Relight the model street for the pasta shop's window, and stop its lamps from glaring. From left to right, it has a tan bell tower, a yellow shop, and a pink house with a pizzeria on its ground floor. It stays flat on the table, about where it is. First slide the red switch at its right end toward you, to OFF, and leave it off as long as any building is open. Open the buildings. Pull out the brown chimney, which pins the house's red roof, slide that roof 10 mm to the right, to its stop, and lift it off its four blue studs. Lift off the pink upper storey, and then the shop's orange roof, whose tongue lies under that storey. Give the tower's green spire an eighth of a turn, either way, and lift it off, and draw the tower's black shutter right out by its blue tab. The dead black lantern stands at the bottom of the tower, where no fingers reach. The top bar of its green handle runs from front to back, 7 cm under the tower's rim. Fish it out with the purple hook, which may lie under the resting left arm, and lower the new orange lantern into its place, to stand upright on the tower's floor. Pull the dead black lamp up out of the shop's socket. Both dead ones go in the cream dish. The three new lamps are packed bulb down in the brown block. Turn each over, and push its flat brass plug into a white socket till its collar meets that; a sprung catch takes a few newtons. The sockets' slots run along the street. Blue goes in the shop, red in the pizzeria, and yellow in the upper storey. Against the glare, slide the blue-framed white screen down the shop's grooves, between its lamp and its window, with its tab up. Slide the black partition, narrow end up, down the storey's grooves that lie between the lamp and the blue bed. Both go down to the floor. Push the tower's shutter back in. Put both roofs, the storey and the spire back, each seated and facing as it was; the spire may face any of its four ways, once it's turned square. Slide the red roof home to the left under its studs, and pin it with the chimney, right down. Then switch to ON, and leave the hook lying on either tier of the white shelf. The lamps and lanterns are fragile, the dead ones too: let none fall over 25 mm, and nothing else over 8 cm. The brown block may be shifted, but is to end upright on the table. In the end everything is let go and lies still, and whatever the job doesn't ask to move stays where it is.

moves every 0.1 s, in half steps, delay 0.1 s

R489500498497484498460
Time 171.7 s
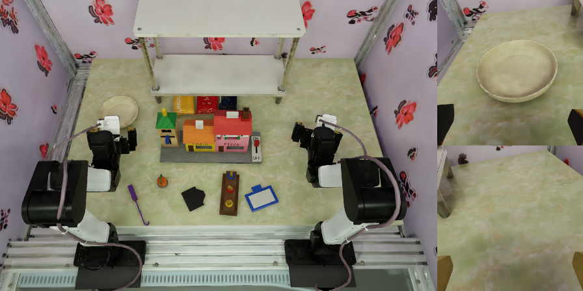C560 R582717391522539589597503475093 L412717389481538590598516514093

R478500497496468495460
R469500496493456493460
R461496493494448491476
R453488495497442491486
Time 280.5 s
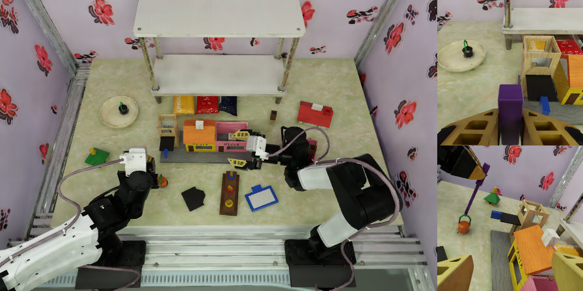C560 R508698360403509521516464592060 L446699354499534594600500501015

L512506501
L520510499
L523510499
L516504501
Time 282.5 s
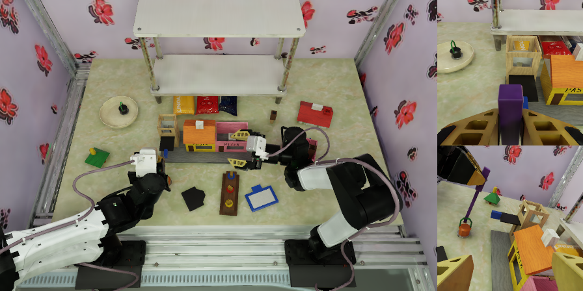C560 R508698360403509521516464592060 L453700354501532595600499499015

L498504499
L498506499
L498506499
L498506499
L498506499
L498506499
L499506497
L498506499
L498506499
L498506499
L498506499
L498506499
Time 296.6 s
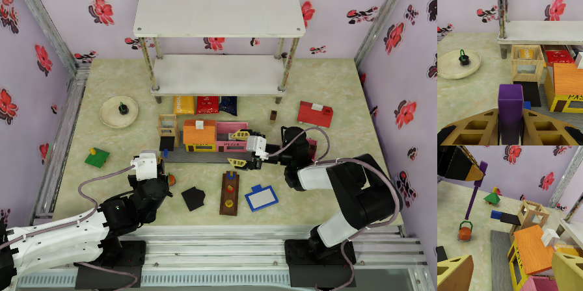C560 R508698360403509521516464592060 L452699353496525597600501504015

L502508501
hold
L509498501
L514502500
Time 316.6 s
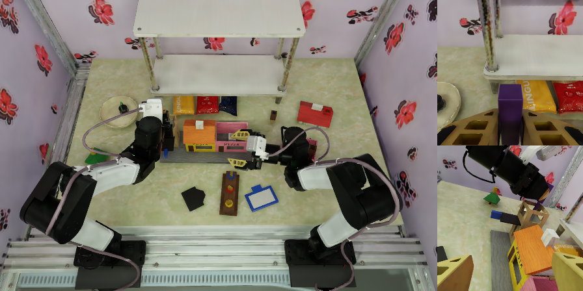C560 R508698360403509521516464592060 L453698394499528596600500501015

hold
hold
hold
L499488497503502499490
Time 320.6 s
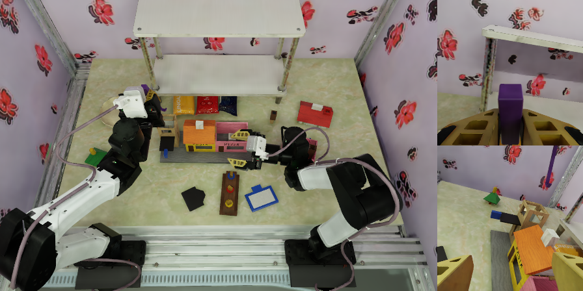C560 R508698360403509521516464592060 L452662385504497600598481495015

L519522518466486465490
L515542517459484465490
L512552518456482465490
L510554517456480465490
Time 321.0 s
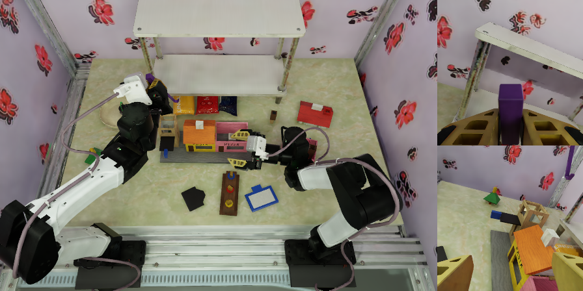C560 R508698360403509521516464592060 L457656389501504600592461501015

L510554514456480465490
L509552511454480464490
L509552508453482466490
L509554508453482466490
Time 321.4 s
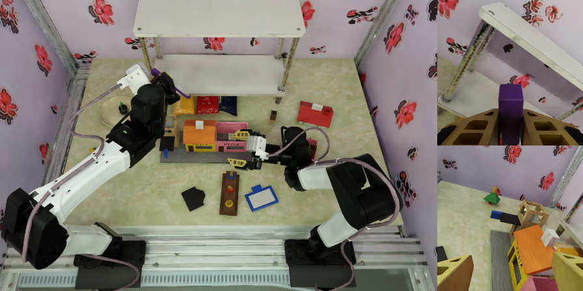C560 R508698360403509521516464592060 L461656393497518598580442514015

L511558505455482467490
L510564507452484467490
L510566507452484467490
L512566508453486466490
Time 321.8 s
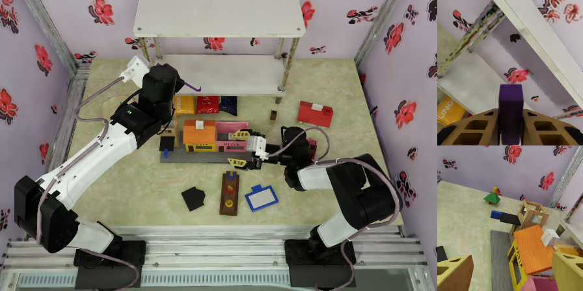C560 R508698360403509521516464592060 L463656397495531595566430526015

L510568510453486466490
L508576513453486466490
L505580518451484465490
L506590523451484465490
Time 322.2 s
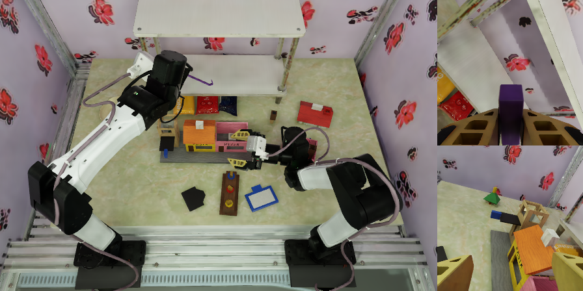C560 R508698360403509521516464592060 L469659402499546589546421541015

L507596529451484465490
L505608532455488470490
L502614533459490475490
L499612530463490480490
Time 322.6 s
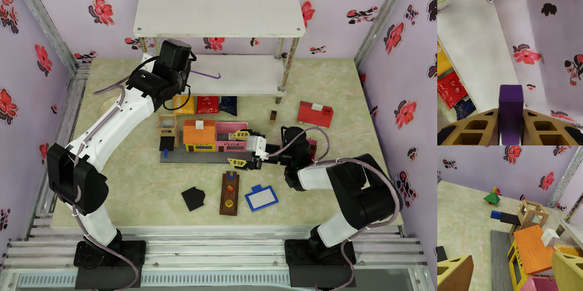C560 R508698360403509521516464592060 L472668409504559581527421556015

L501606534469492481490
L501602537474492482490
L501600542475494483490
L498572532483496489490
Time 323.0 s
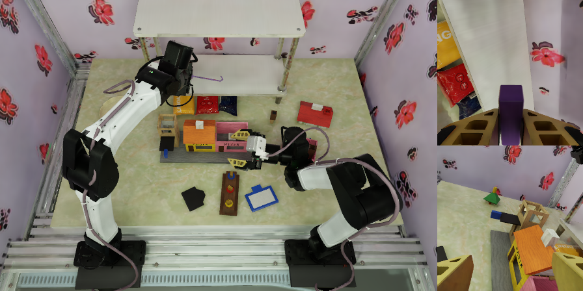C560 R508698360403509521516464592060 L474682416508568573517427566015

L500566536485496487490
L502568540486494485490
L504580551485494483490
L497576537486494488490
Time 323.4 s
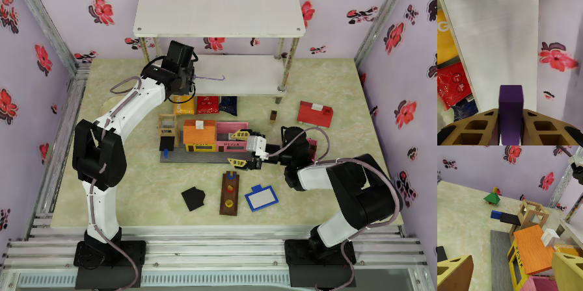C560 R508698360403509521516464592060 L475690422512570570510429570015

L494582534483494489490
L497574537485496490490
L500572543486496488490
L494566530487496491490
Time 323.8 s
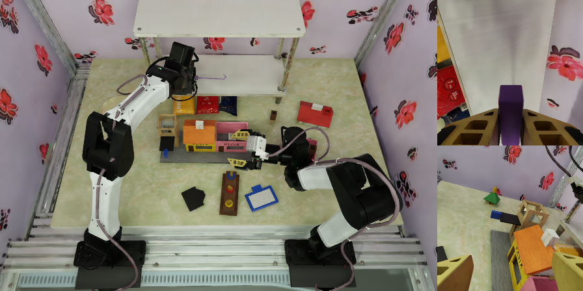C560 R508698360403509521516464592060 L476698428514572568504431573015

L490564522486498495490
L489554519489498498490
L491550523491498499490
L488550518490498500490
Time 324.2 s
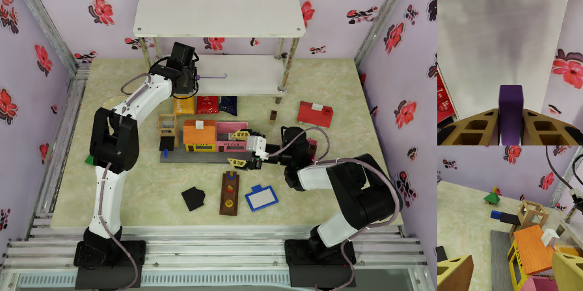C560 R508698360403509521516464592060 L477704434517573566500433574015

L485552514490498500490
L483550510491498503490
L483546510491498503490
L485544512491500503490
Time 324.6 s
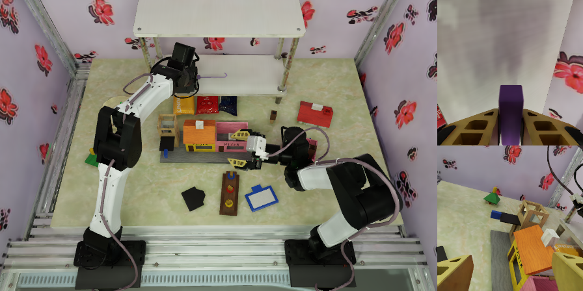C560 R508698360403509521516464592060 L478707436517573566499433574015

L485546512491500503490
L484548509491500503490
L482546505491500503490
L483542500491500503490
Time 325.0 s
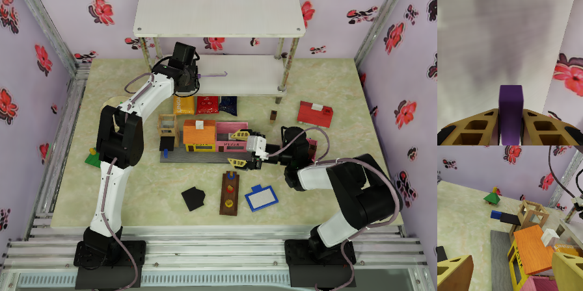C560 R508698360403509521516464592060 L478708439517573567499433574015

L484536499491500503490
L485534497491500503490
L485536497491500503490
L483536496489500505490
L485534497491500503490
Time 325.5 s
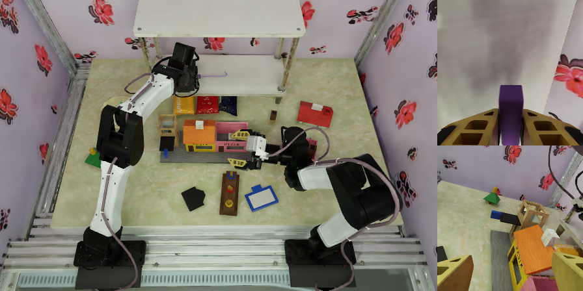C560 R508698360403509521516464592060 L477710439517573566498433574015

L489526495492500504490
L494514491495502504490
L498506492
L500506490
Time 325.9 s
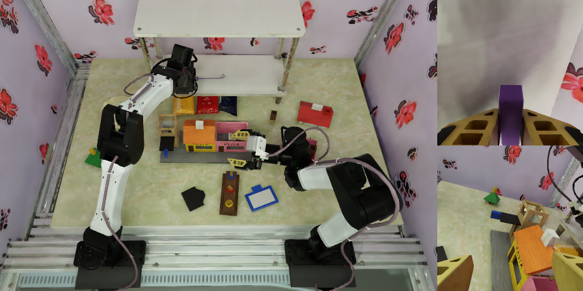C560 R508698360403509521516464592060 L476713440516574565498434575015

L500506490
L498504492
L500504493
L500502493
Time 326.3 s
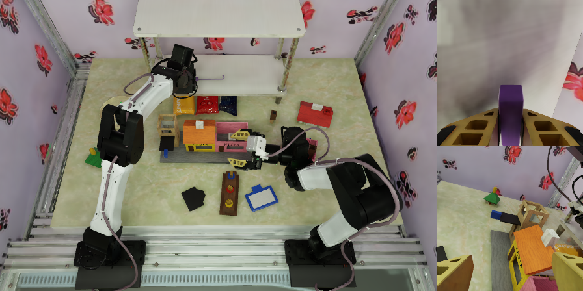C560 R508698360403509521516464592060 L476713439516575564499435576015

L501502496
hold
hold
hold
hold
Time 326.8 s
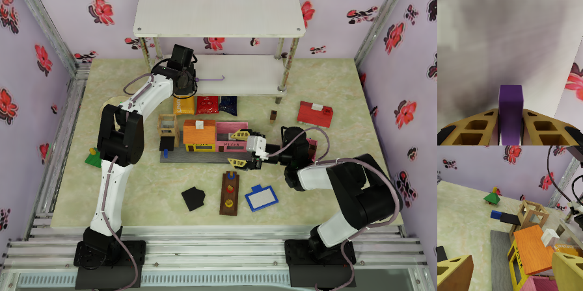C560 R508698360403509521516464592060 L475714439516575564500436576015

hold
L501496498
L501494498
L500494500
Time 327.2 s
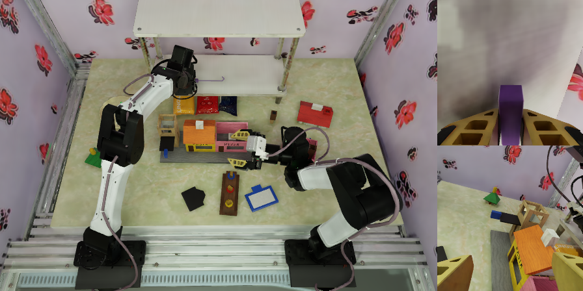C560 R508698360403509521516464592060 L475715439516576563500436577015

L501492503
L501490503
L501490503
L501490503501500498514
L502492501501500498514
L502490501501500498513
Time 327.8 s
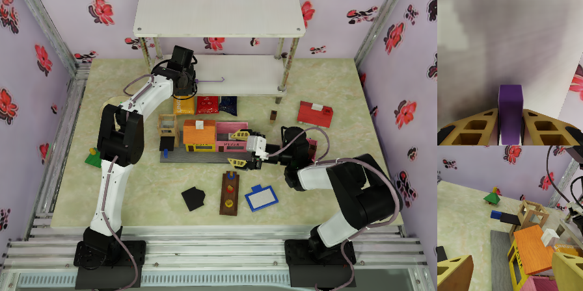C560 R508698360403509521516464592060 L475715438516576563500436577021

L502492501
L502492501
L502492501
L499472480
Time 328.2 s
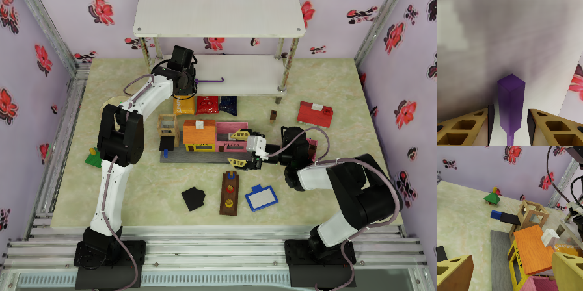C560 R508698360403509521516464592060 L475715438516576563500436577028

L495450461
L491430443502508511500
L486418432505516521500
L491432443509526533478
L490460447508530542478
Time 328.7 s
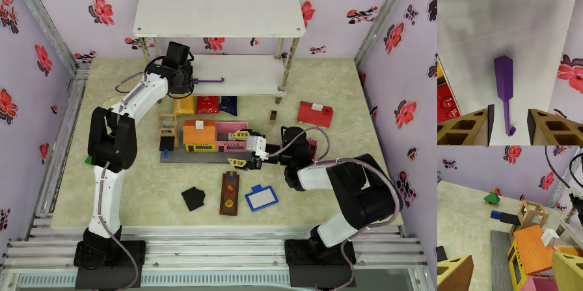C560 R508698360403509521516464592060 L474703432517575564505435575023

L489486456506532548490
L483502454504532551500
L480500448506532552500
L478490439511534551500
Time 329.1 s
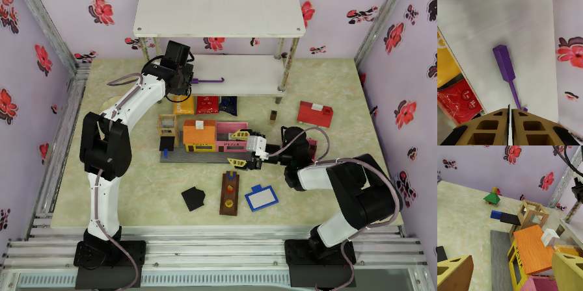C560 R508698360403509521516464592060 L473699425514575564529435570003

L477486424513532548500
L476486418515528542500
L480486430517524536500
L482486437519522532500
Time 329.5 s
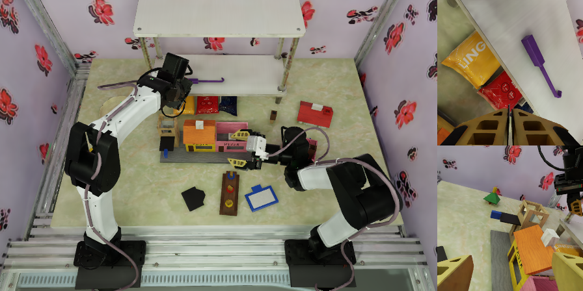C560 R508698360403509521516464592060 L470698411510578562553443563003

L482490437519522532500
L480494433519520532500
L481490432519520532500
L481488432520520531500
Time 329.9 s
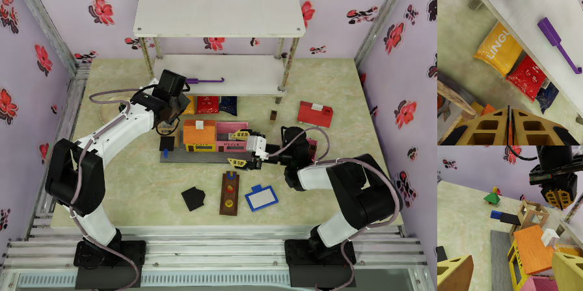C560 R508698360403509521516464592060 L467698397507577564568449553003

L480490433519520530500
L477492431517520531500
L477494431517520531500
L477498431517518531500
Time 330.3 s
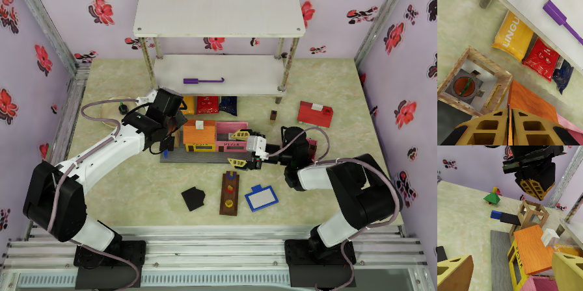C560 R508698360403509521516464592060 L465697384506574567580457541003

L475500430516518533500
L473502429515518535500
L472506430514518533500
L471524429512520539500
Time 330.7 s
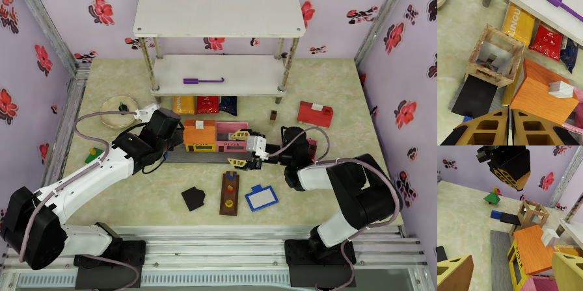C560 R508698360403509521516464592060 L463696371507570571589464527003

L466544429511522544500
L470544451506514538500
L473552465507516539500
L476556474512518539500
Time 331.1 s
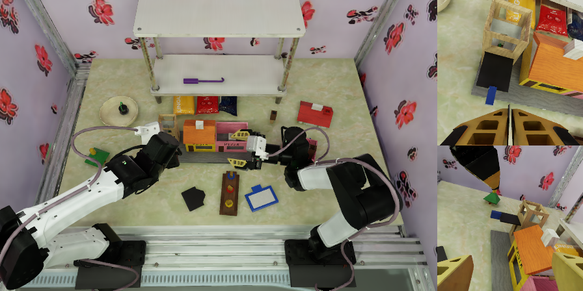C560 R508698360403509521516464592060 L461700360506569572596477514003

L480550479512514532500
L487544491514512526500
L494530508519510518500
L496536509518510517500
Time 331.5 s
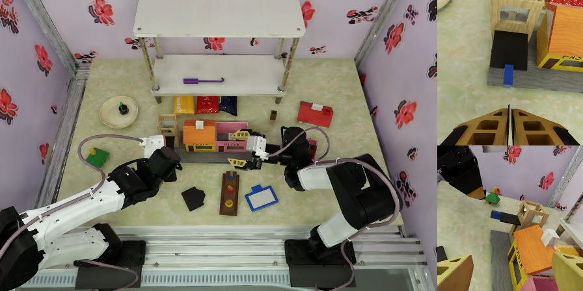C560 R508698360403509521516464592060 L458708355503570571599491505003

L496534507516508516500
L499524516515504510500
L499520519513500506500
L497522522511498505500
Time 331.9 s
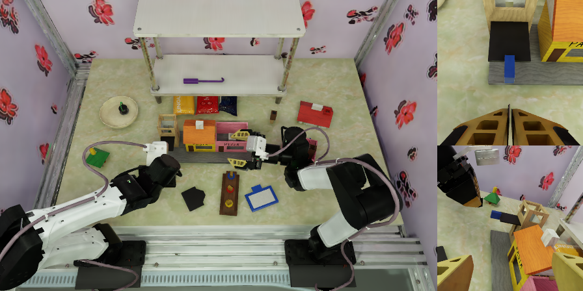C560 R508698360403509521516464592060 L458714355503567574600497498003

L494522520508496506500
L492524519507496504500
L489524519507494504500
L488526518505494503500
